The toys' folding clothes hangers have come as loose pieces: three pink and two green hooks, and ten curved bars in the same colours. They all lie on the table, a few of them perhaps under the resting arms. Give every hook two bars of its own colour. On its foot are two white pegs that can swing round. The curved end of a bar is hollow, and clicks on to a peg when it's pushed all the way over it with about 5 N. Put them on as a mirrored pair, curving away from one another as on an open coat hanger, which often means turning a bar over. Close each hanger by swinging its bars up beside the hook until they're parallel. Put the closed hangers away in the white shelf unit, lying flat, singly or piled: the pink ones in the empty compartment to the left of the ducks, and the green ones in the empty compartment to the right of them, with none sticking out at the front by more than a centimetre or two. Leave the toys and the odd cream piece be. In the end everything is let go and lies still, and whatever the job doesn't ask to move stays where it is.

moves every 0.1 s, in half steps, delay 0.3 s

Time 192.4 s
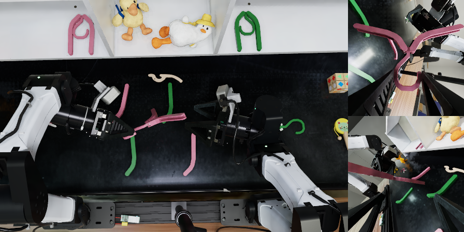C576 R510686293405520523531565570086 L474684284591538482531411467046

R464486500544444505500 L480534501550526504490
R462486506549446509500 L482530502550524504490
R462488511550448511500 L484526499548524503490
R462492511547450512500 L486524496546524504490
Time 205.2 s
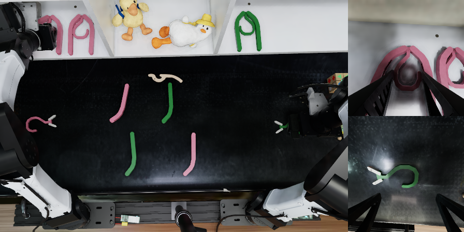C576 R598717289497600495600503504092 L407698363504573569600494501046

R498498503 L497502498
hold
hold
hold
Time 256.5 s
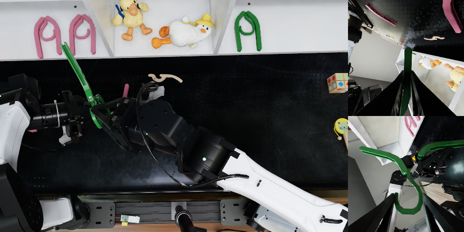C576 R460649284413536533521589459046 L456687298589539522463535586011

L498488492511500502490
L499492497509502501490
L500498500506502502490
hold
hold
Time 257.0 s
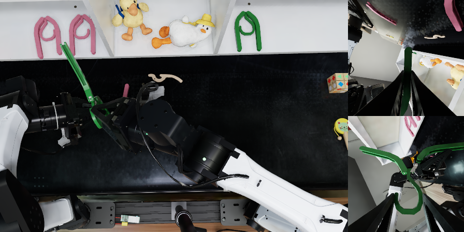C576 R460649284413536533521589459046 L456685297589538524463533587011

hold
L500492500508500503490
L501484498511500505490
L501478496514500504490
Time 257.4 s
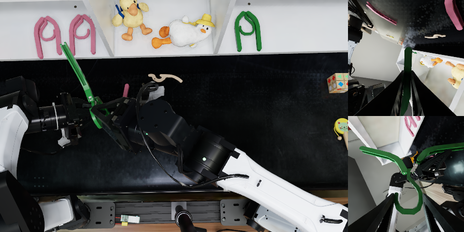C576 R460649284413536533521589459046 L456685297589538524463532587011

L501476496514500504490
R508530510496506492490 L507466497514502497490
R513558520491512485490 L512454496517502489490
R514556519493512486490 L511462498514502490490
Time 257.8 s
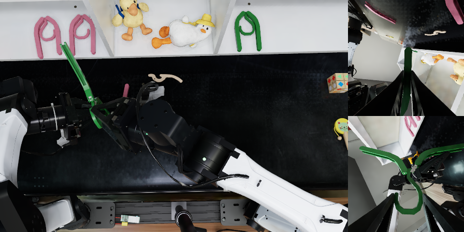C576 R460649284413536533521589459046 L456682296589538526463527589011

R520578528490516479490 L516450498517504485490
R528606538486522470490 L519434496520504480490
R527604535487522472490 L520438499520504480490
R526602534487520472490 L519440500522504481490
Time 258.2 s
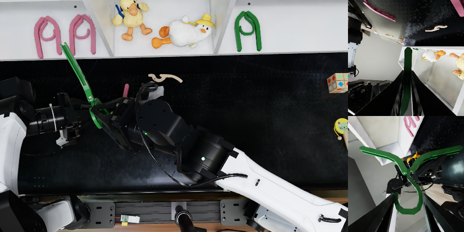C576 R460649284413537533522589459046 L457680296589537527463523590011

R527602532487520472490 L518440502522504481490
R522578524490516479490 L514452500516504487490
R518560517492512483490 L510462499512502489490
R515548514494510487490 L510468499510502492490
R515548514494510487490 L509468501512502493490
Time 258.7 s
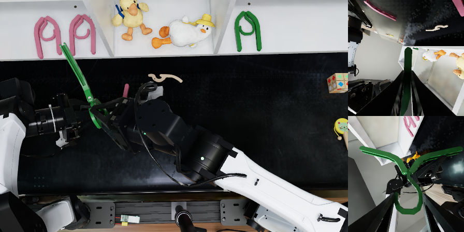C576 R459649284413537533522589459046 L456679295589537527463524590011

R514536512495508489490 L509474501508502496490
R511528509496506492490 L507480500507502497490
R510522507496506495490 L506482499506502499490
R510516507498504496490 L506486499504502498490
R508510505 L506488499503502499490
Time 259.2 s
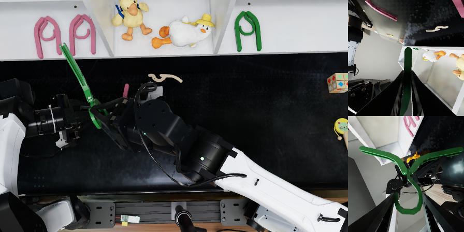C576 R459649284413537533522589459046 L456679295589537527463525589011

R508506503498502499490 L506490499502502501490
R506500502 L504494498
R506494499499500502490 L503496499499502504490
R506494499 L503496499
R506494499 L503496499
R506494502 L503496499
R506494502 L503496499
R506494502 L503496499
R506496502
R504494501 L501496503
R503496499
R503496499
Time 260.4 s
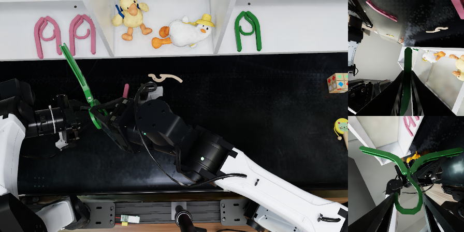C576 R459649284413537532522588459046 L456679294589538527462526589011

hold
hold
hold
hold
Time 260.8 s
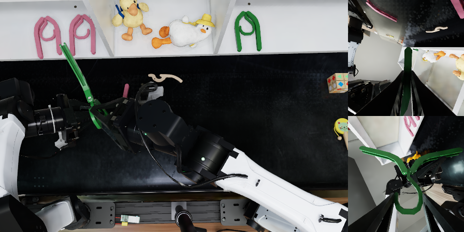C576 R460649284413536533521589459046 L456679294588538527462525589011

hold
L491498496498498499540
L482494495498498499540
L467488492503500499540
L452488497506500502537
R517520499514492493490 L461498501512500503529
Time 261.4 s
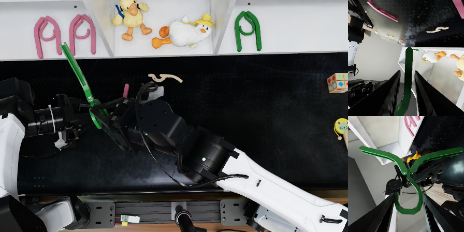C576 R460649284413536533521589459046 L457678294589539526463527589036

R533538500526486486490 L475506505516502505511
R548560500538480479490 L488508504509502504500
R550580500543476475490 L489506502
R550586497545474472490 L491506503
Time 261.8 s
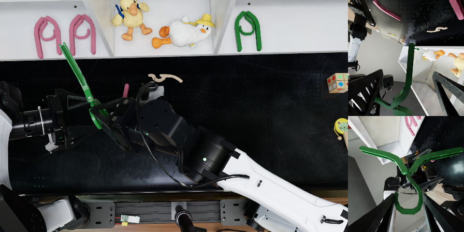C576 R461648284412535532522590461046 L452675292589538525463527589085

R549586494546472470490 L491508503
R549580491548470471490 L493506503
R549578494549468473490 L494504501
R550580492549468473490
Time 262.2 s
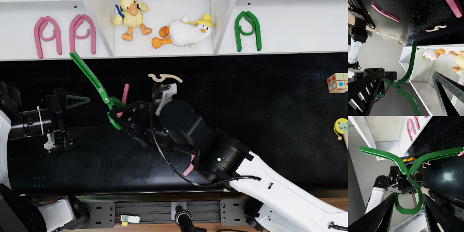C576 R469656284413538531533592481046 L451675292589538526464524590085

R550580492549468473490
R550580490546468473490
R549578491548468474490
R550580490548468474490
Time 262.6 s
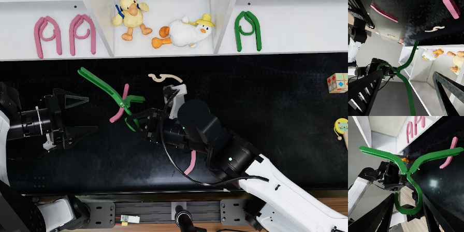C576 R478665285414541529545589507046 L451676293589538526463524590085

R550580490546468473490
R551580488546468473490 L512522500500512507500
R551578488546468473490 L523544501501524517500
R549580487546466473490 L532558502503534524500
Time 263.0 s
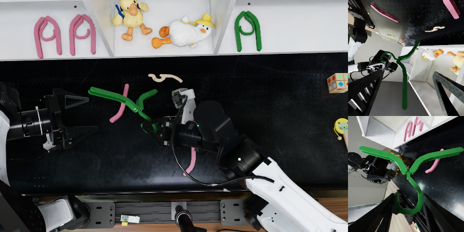C576 R486675285415545528552579532046 L451676293589538526463524590085

R549578487548466474490 L539562499504540527500
R548576486548466474490 L539560502506540528500
R544572484546466473490 L538556504509542530500
R537562484546466473490 L540552505509542530500
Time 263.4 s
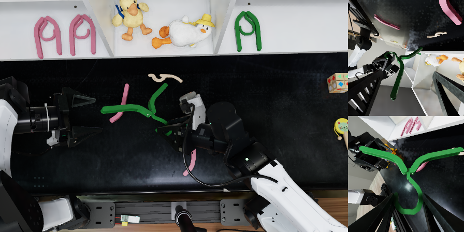C576 R494684285417549528556563554046 L454682293588545516472522593085

R532558485545466475490 L542550506510542528500
R529552485545466475490 L544548505510542528500
R525550483544468474490 L544544505513542528500
R521544483540470476490 L546538506514542526500
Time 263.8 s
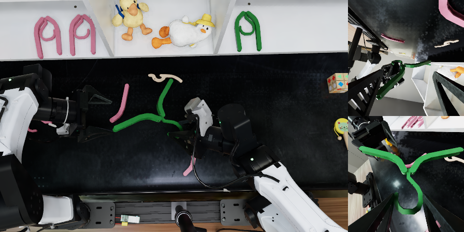C576 R501691285420552529554541574046 L460691294583556499491516598085

R520542484534474477490 L548536507516542527500
R520542487523482484490 L552530505517542525500
R519544486512488489490 L553524506517542525500
R520544484503492492490 L548518503517538521500
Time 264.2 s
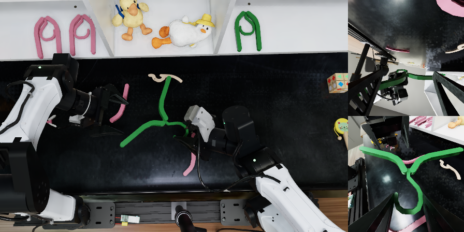C576 R504695285421554531545517587046 L468698295573566484511511599085

R518542483499494494490 L544516502517532518500
R512538482496494495490 L536516500511524512500
R508536481495494497490 L532516499509520508500
R505532482494496498490 L544518488506512506500
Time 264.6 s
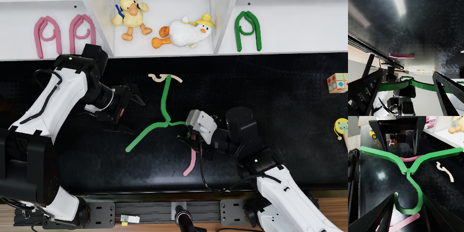C576 R507697286423554532542506590046 L476701295561575475531507595085

R505534482492496497490 L559516479505508503500
R506534480491496499490 L567514467
R505534482491496499490 L561516459495500504500
R503526485492498497490 L551512459493496503500
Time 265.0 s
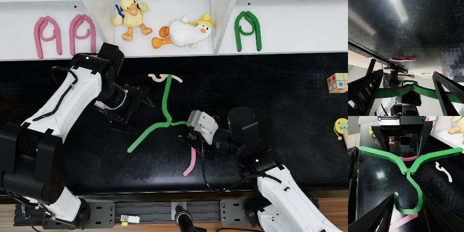C576 R507697286422554533541504591046 L483703295556578473540503591085

R499514490 L552506460494496501500
R499506494 L549498463494498498500
R499504497 L543496464494498498500
L539492466496500495500
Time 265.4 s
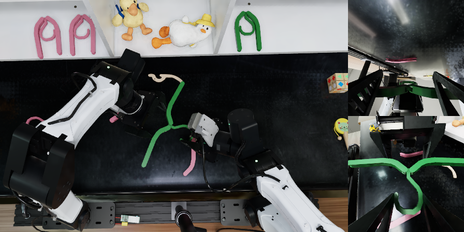C576 R508701284423556531541507591046 L491707292553580473542503591085

L537492465496500495500
L536490466497502493500
L533488469497502493500
L530488472497502493500
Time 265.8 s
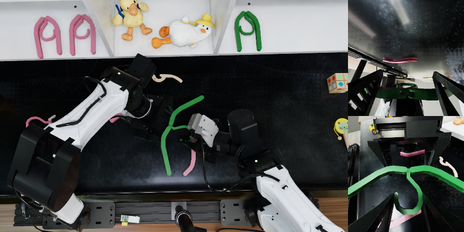C576 R508701284423556530541507591046 L495708290552581473540504591086

L530488472497502493500
L531488470497502493500
L531488470498502492500
L525488473498502492500
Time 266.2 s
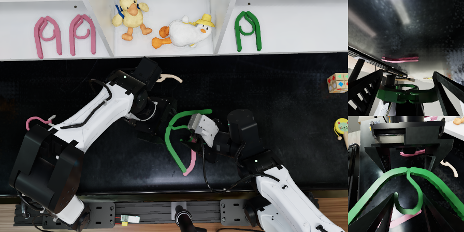C576 R508701284423556530541507591046 L498709289552581473540505592086

L519488474497502493500
L515486477497502493500
L515486477497502493500
L515486477497504493500
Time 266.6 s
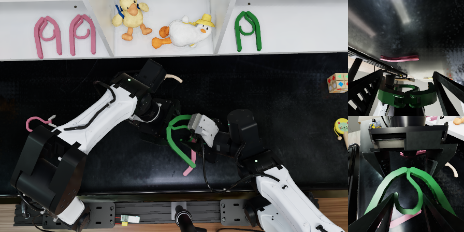C576 R508701284423556530541507591046 L500709288552581473540505592086

L515486477497504493500
L513486480498502492500
L509488487500502493500
L504492493
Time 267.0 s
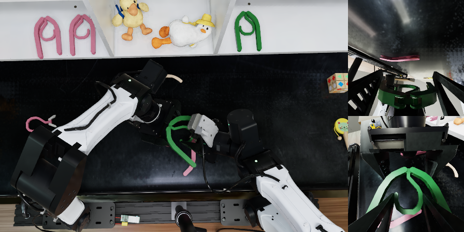C576 R508701284423556530540507591046 L501709287552581473540505592086

L504496498
L503496499
L503496499
L503496499
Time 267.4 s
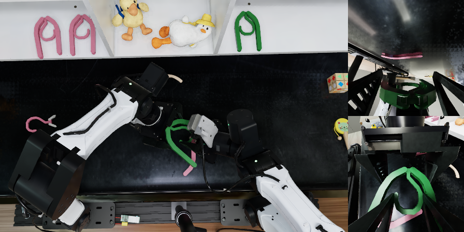C576 R508701283422556529540507592046 L502708285553580472540505591086

L503496499
L503496499
L503496499
L503496499
L503496499
L503496499
L488476507500500500507
L475458512500500500507
L465442525
R504502505 L461432537508500496500
R507504507 L449448538522510495500
R503502502 L435476536532518499500
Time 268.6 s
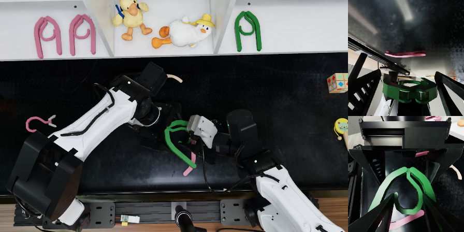C576 R507701282421555527538508592046 L500705284553579469541508591092

R496496495 L423496538541524503500
R494494491498496506490 L418506534545528508500
R518490509497504505490 L409512529544530512500
R540488526495514504490 L403520520544530517500
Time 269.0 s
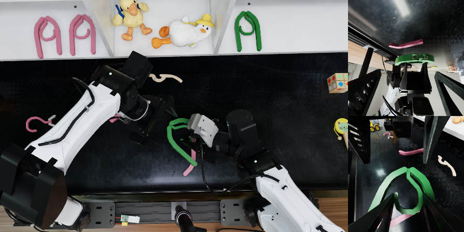C576 R508702284425558532542505591046 L495694286558576472546498589092

R555480541499522502490 L399526520542532520500
R556466549504522501490 L397526518542532523500
R557456555509520501490 L394528519541532525500
R558452557509520501490 L394530516540534526500
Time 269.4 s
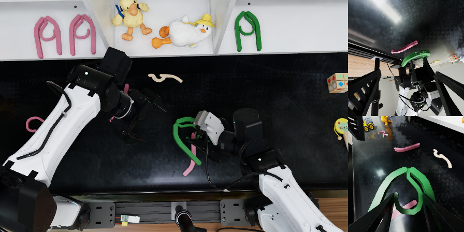C576 R514704286428560534550510586046 L486690288559578481557476578092

R557454555509520501490 L390532514539534528500
R559458553507520500490 L389532513538536530500
R560464554506520499490 L387532512535536530500
R562466555504520498490 L386532509534538532500
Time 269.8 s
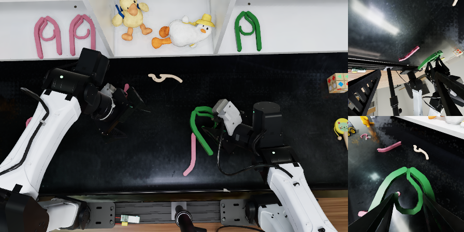C576 R526701293436563545564511576046 L475689290556582489568461562092

R562466555505522496490 L386536506533538534500
R564466556505522496490 L384536505530540534500
R568470557503524495490 L384538502526540536500
R571472559502526494490 L385538501525542538500
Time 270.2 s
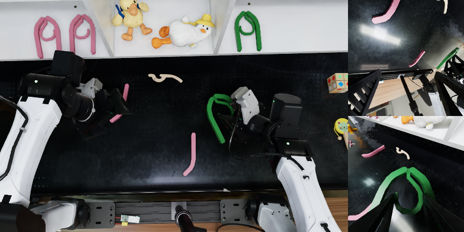C576 R537698301445564554576512564046 L463689292551586498579454541092

R571472559502528494490 L384540498522542539500
R570474561501530496490 L383540495520544539500
R572474562499530494490 L383544495517544540500
R573476564499532494490 L386546492514544540500
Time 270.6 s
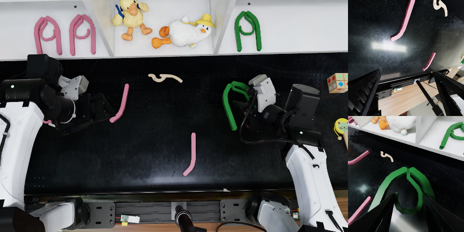C576 R548696309455565561585510552046 L451690293545589506588455517092

R573474567500532493490 L386548492511546541500
R572478569499532494490 L386548492510546540500
R574476573502534494490 L387552490505548539500
R573476574502534494490 L391556488499548538500
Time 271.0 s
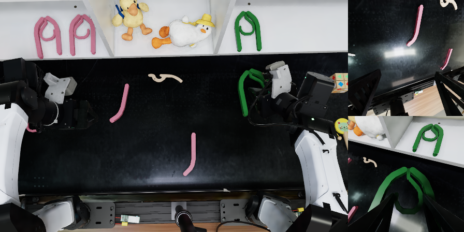C576 R559694317467568565592509538046 L438693294537592511593463493092

R569478577502534494490 L393562485495548537500
R568480578502534494490 L396562484493548536500
R565484583502534494490 L398560481491548535500
R562486584502532494490 L400562477490550534500
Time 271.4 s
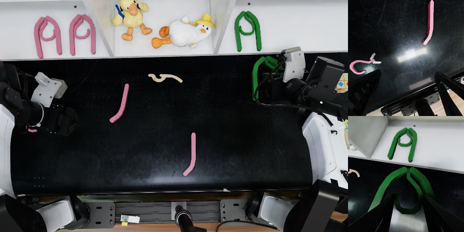C576 R569693327479571567597508522046 L426696295529595514592477468092

R553490590502522494490 L403562477488550533500
R545492592502514497490 L406564476486550532500
R532496590504506498490 L414560474486550529500
R519500584 L422556473484548528500
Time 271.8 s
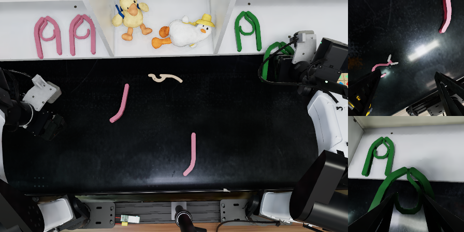C576 R578693339492573568600506506046 L415701296522597514583489446092

R509502570 L432552472482548527500
R502502563 L437550473481548526500
R495498554 L440546470481548526500
R490498551 L442544472481548526500
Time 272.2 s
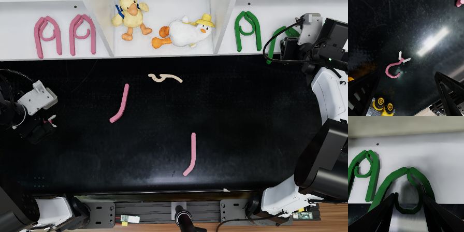C576 R584695352495573568600505502046 L407706296516598513567499426092

R490496544 L444540473480548523500
R491498539 L448540470479546522500
R491498535 L448536473480546523500
R491498532 L449532476482544524500
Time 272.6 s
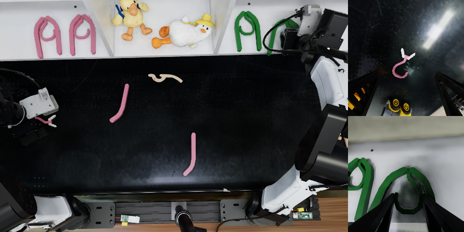C576 R585696358496573568600505501046 L404708296511599510545503411092

R492500531 L449534476481534521500
R491502528 L450538474481522518500
R491504528 L452538475480510516500
R490504527 L453538474480500513500
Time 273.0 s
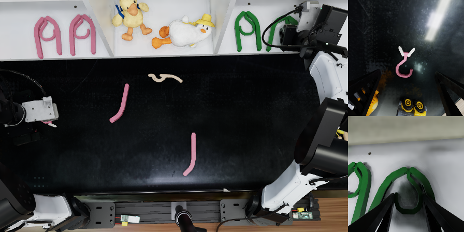C576 R585697361496573568600505501046 L402710296508599507522505403092

R490498527 L455536473480496513500
R489498524 L457530474482494512500
R491498521 L460526474482494512500
R490498519 L462526475482494512500
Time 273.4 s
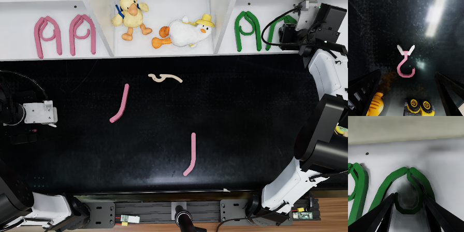C576 R585698363496573568600505501046 L400712296507600506514505401092

R490498519 L462526475482494512500
R490498519 L462526475482494512500
R491498513 L467518478485496512500
R495496508 L474508485490498512500
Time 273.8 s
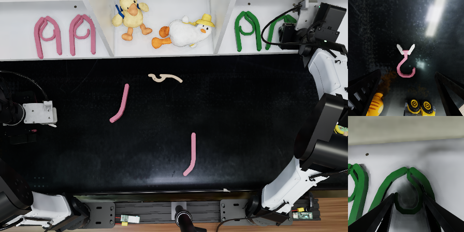C576 R585698364496573568600505501046 L400713296507600505513504401092

R499498504 L482502491493498510500
R501498503 L489502495497498505500
L494500498
hold
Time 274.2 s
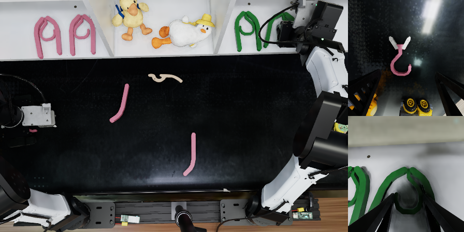C576 R584699365495572569600504502046 L396716293503600499515499401092

hold
hold
hold
hold
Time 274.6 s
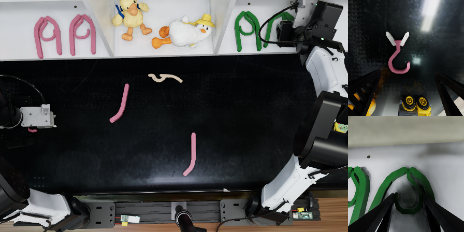C576 R584698365496572569600504502046 L395716293501600498515498401092

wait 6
R500498500500500500514 L500512507500500500474
R500498500500500500511 L498524511500500500474
R500490500500500500509 L498528511500500500488
R501486498 L500528507
R499478497510500499500 L502522504
R499478494519500500500 L504522501
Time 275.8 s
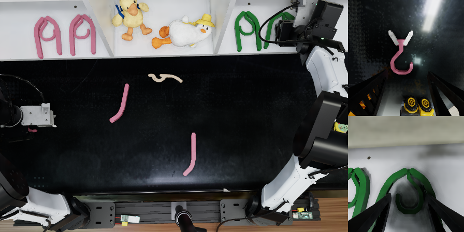C576 R584698366496572569600504502057 L394718294501600499516499401067

R497484486518500502500 L507518497
R493496474504500505500 L506518499
R494492477 L506518499
R496486481 L504522501
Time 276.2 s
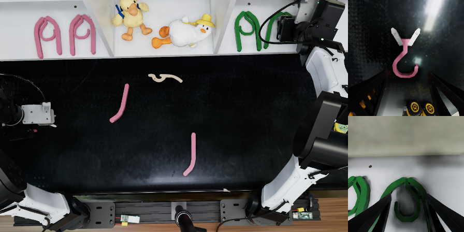C576 R585695369497566575600502502057 L393721296500600499516499401067

R496486481 L503520502
R496486481 L504516501
R497488483 L506508499
R498494489 L506504499
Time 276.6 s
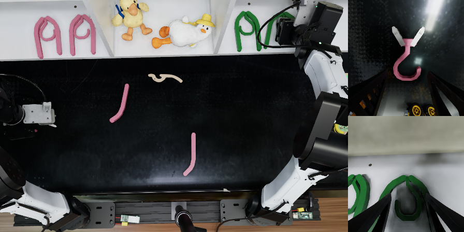C576 R584696368497565576600503502057 L393723296500600499516499401067

R499504494 L506504499
R501506496 L506504499
R502506497 L506504499
R502506497 L506504499
